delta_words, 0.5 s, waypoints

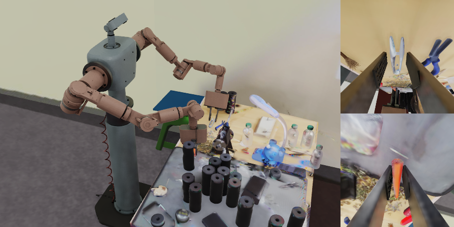R 138 1273 1463, 7 100 0, -100 7 4, 17. L 281 1274 1793, -15 90 -40, 93 -1 -36, 35. Camera 1293, 0 56 83, 100 0 0

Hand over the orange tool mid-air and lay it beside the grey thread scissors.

R away 2 tipaway 0 close 17 L left 1 down 1 tipaway 0 close 2
